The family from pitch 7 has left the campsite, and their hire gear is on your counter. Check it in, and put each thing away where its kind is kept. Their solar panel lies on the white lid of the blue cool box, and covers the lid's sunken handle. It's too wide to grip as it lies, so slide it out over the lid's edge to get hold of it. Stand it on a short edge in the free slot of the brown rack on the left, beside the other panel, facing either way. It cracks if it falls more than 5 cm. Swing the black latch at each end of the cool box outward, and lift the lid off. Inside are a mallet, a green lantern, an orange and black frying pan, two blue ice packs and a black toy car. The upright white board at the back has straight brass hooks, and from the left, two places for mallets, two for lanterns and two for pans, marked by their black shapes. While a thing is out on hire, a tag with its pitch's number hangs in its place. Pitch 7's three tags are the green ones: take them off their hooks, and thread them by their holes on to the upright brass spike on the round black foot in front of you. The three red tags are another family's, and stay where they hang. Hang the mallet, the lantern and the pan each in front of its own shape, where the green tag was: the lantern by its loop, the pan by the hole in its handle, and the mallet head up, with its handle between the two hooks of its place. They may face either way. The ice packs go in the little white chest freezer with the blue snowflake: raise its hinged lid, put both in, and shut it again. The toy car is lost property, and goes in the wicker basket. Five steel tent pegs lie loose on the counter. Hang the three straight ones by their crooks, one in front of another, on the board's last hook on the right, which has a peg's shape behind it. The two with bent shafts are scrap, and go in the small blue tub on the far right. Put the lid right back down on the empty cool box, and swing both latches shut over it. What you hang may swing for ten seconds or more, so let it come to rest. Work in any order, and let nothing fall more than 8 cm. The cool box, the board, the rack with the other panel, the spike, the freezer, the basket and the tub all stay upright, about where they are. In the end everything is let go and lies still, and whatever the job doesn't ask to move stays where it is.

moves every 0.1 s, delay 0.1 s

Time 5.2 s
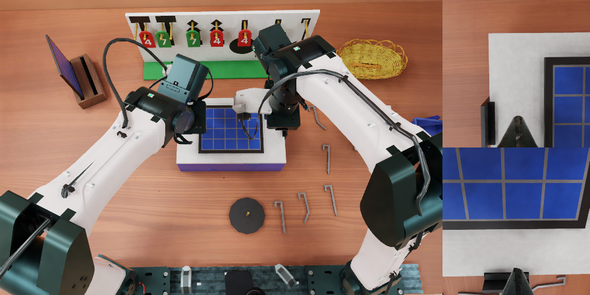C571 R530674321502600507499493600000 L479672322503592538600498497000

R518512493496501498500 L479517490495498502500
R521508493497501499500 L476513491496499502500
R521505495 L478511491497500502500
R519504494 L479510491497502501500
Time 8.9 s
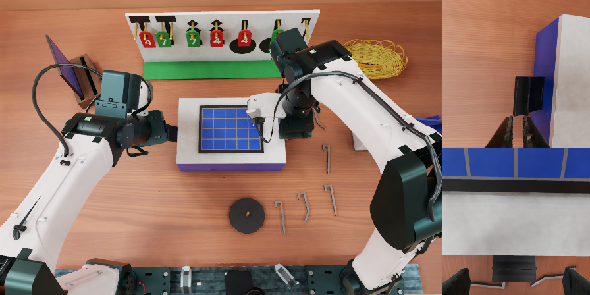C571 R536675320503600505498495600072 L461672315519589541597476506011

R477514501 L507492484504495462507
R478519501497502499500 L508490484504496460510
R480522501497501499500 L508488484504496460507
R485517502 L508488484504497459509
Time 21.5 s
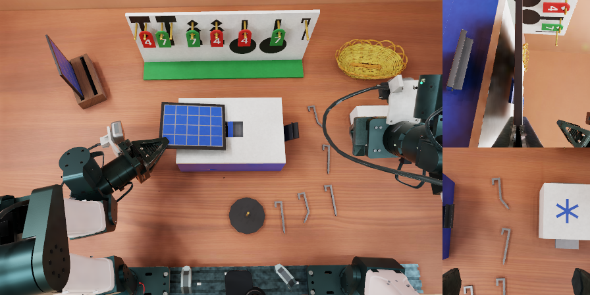C571 R573648309501588547600498503080 L470676309575516565512401510005

L500497501
L500497501
L500497500
L501498500
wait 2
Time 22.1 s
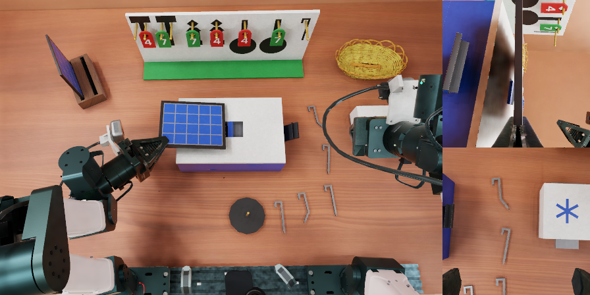C571 R573648309501588547600498503080 L470675309574515565513401509005

hold
hold
hold
hold
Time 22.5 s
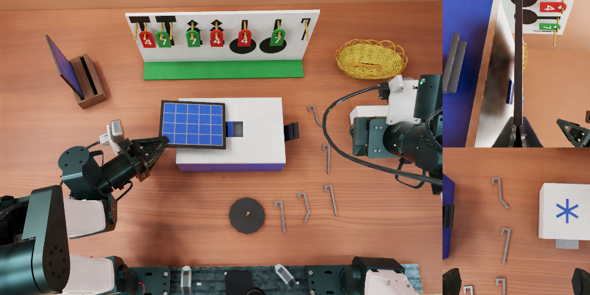C571 R573648309501588547600498503080 L470675309575515565512401508005

L496492499
L491484498
L483469500501499505497
L475459504503497510497
L469459513508496522497
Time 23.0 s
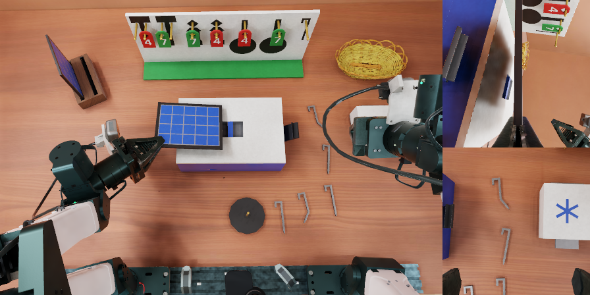C571 R573648309501588547600498503080 L467671308574521564512402518005

L466465522511495532497
L463477528510493540497
L460484531509491544497
L458488532507490545497
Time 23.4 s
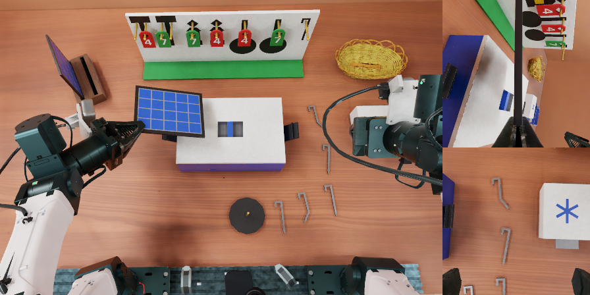C571 R573648309501588547600498503080 L458659313564538567536408518005

L456489532504489545497
L457492531501488544497
L455495530499487543497
L453496529497485543497
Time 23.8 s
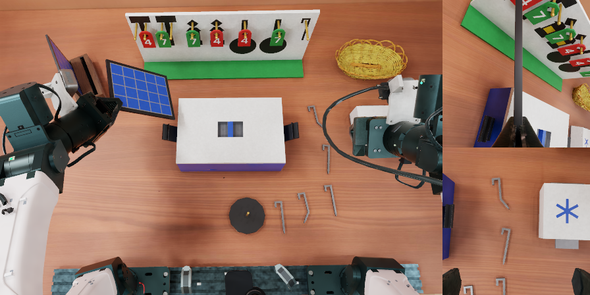C571 R573648309501588547600498503080 L446652322537557573569430518005

L451495528496484543497
L450493527496484543497
L449493526496483544497
L450498527496484540497
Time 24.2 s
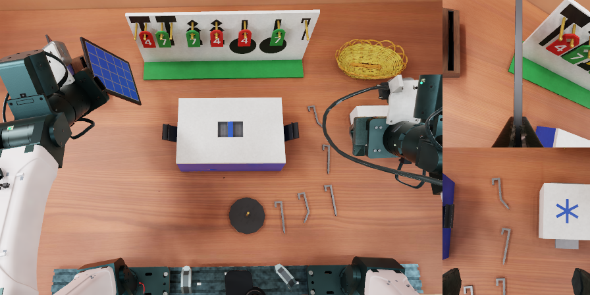C571 R573648309501588547600498503080 L436647331505566575589463527005

L451502528496485537497
L455512528496487527497
L461520527496490519497
L470523523497492512497
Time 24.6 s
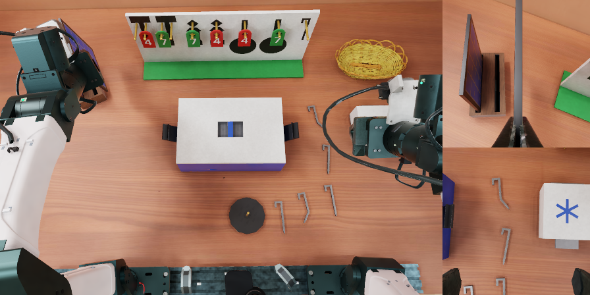C571 R573648309501588547600498503080 L425648341478564573593492536005

L476522519497494508497
L480512510498494505497
L483504505499495504497
L486499502500495504497
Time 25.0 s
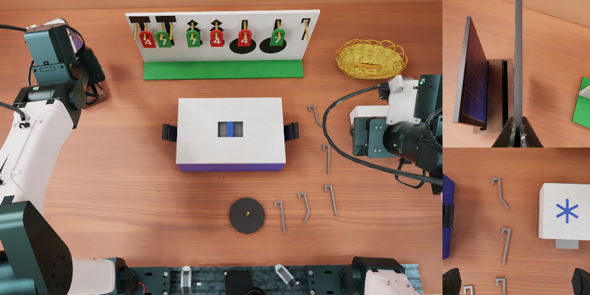C571 R573648309501588547600498503080 L422654347474565571593498537005

L487498502500495504497
L487500501499495503497
L487500501499495503497
L489501500499495503497
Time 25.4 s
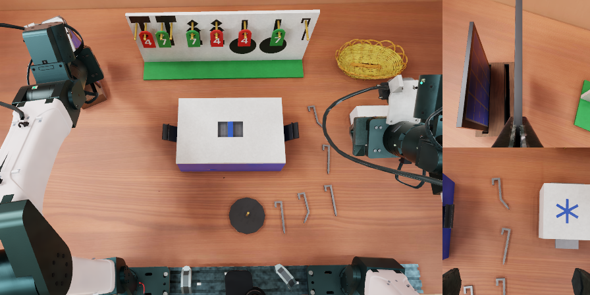C571 R573648309501588547600498503080 L420653347472564572593499537005

L493503499499497502497
L497503499
L499502499
hold
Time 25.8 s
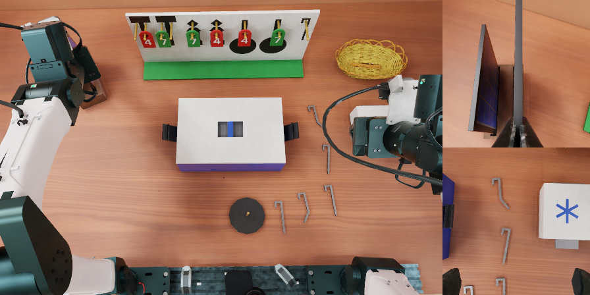C571 R573648309501588547600498503080 L418654347468564570591501540005

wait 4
L501502499
L498502499499499499497
L496503500
L497503500
hold
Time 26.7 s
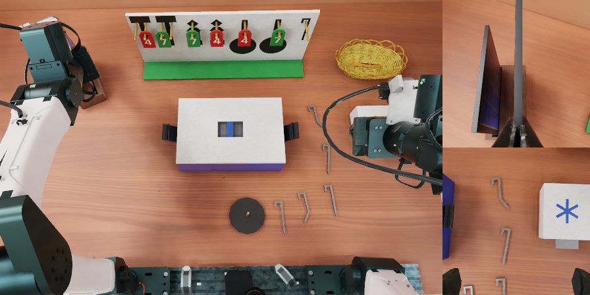C571 R573648309501588547600498503080 L417654347468564570591501541005

hold
hold
hold
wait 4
L501498501
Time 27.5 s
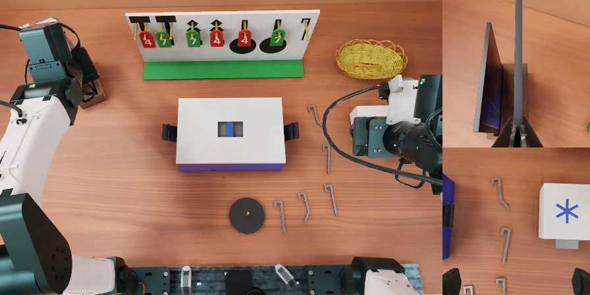C571 R573648309501588547600498503080 L417655347467564569591501541005

L501498501
L501498501
L501498501
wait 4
L502503501
L503506501499500500497
L503506501
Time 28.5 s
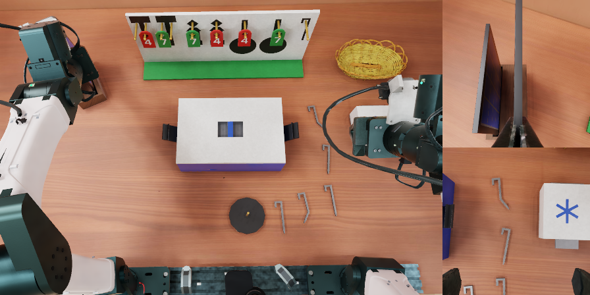C571 R573648309501588547600497503080 L417654347468564570591501541005

L501507501498500500497
L501508501
L501509501498500500497
L501510501
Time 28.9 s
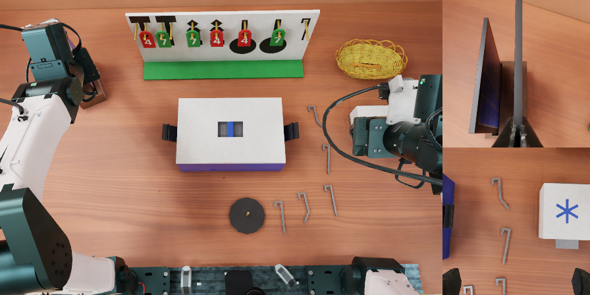C571 R573648309501588547600497503080 L417656347468566568591501541005

L501507501
L501504500
L501503500
L501502500
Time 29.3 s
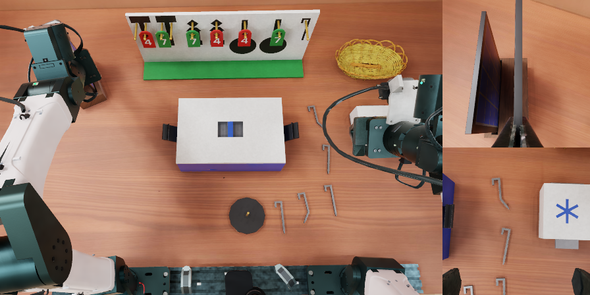C571 R573648309501588547600497503080 L417658347468567568591502541005

L501502500
L501503500
L501503499
L501504499
L501504498
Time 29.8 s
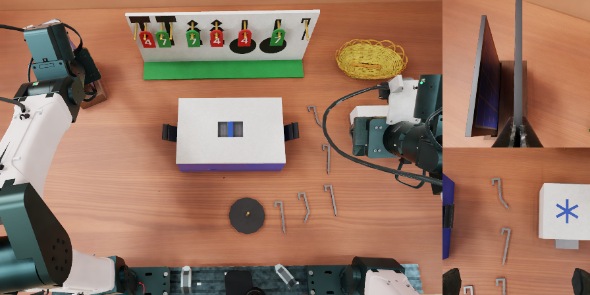C571 R573648309501588547600497503080 L417657348468566568591501541005

L501504498
L501504498
L501504498
L501504498
L502507496497501500497
L503508494497501500497
L503507495
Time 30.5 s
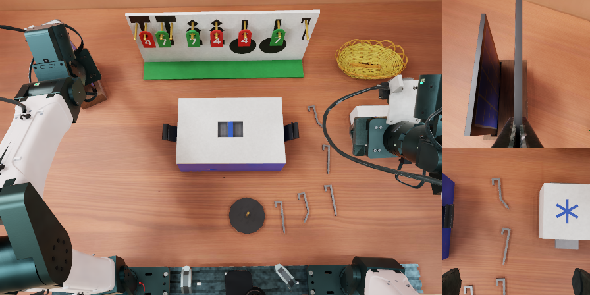C571 R573648309501588547600497503080 L417658348468566568591502541005

L502508496497501500497
L501507499
L501507499497501500497
L501510500497500499497
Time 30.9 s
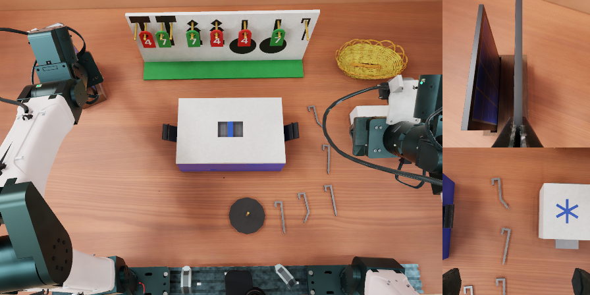C571 R573648309501588547600497503080 L418660347468567567591502541005

L501510501497500499497
L500508501
L500504501
L500502500
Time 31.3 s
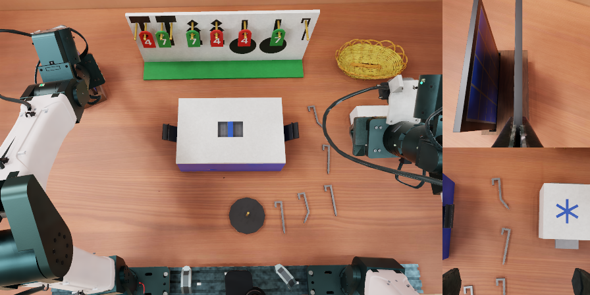C571 R573648309501588547600497503080 L418662347468569566591503541005

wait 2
L499503501497500499497
L497504502496500499497
L497505504495500498497
L497505504496500498497
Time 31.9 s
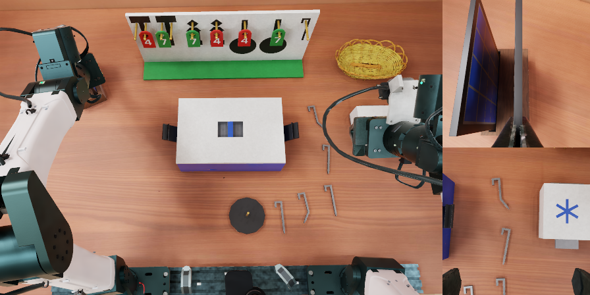C571 R573648309501588547600497503080 L417663348468570564591503541005

L497505505496500498497
L498504505496501498497
L498502504497501498519
L498501502498500498519
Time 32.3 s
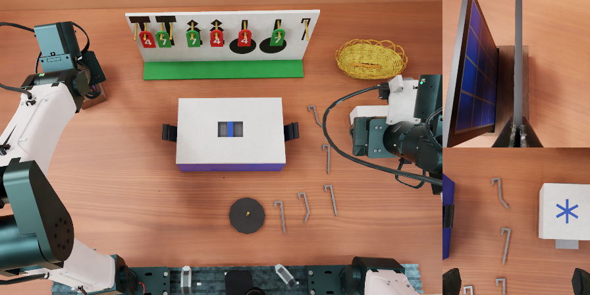C571 R573648309501588547600497503080 L417665349469573561591504541007

L497501502499500499513
L497497503
L497496503
L497497502
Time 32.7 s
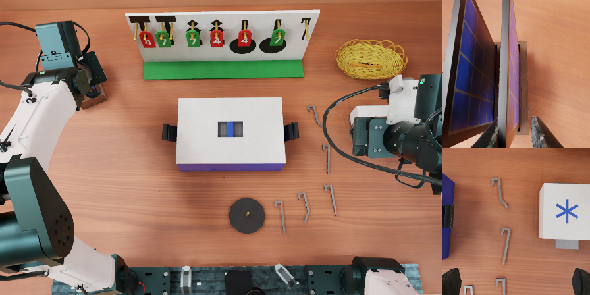C571 R573648309501588547600497503080 L418666349470574560591504540022

L497499500
L498500500
hold
hold
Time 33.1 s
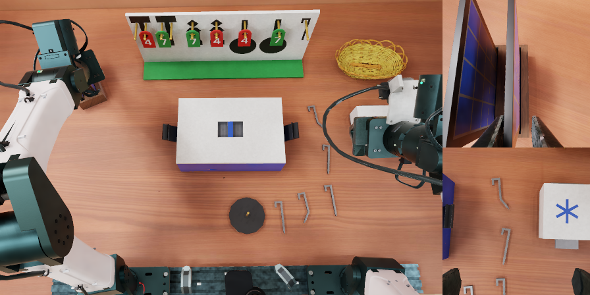C571 R573648309501588547600497503080 L417665350470574560591504541022

L503494495
L507488490
L510477484
L512465480503500500500
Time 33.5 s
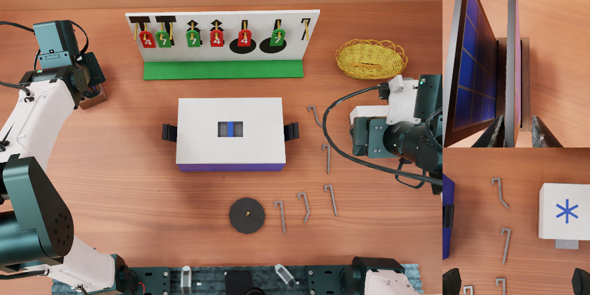C571 R573648309501588547600497503080 L417666348471577557591504540022

L520457476504501500500
L527458474503502500500
L545474475498505498500
L557487477495507497500
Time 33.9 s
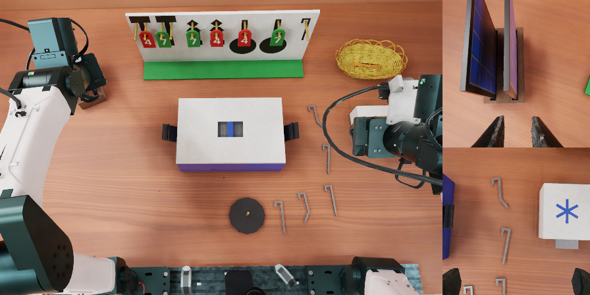C571 R573648309501588547600497503080 L424657340474579556592504538022

L568494480493509495500
L572494481493509494500
L573492482493509493505
L575495483492509492505
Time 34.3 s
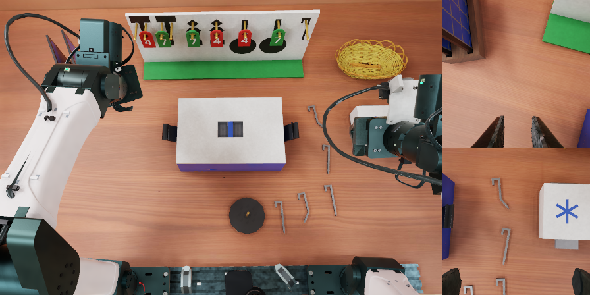C571 R573648309501588547600497503080 L447658333485587547597503525023

L576501483491509492500
L577508482489509492500
L577510479487509492500
L578508479487509491500
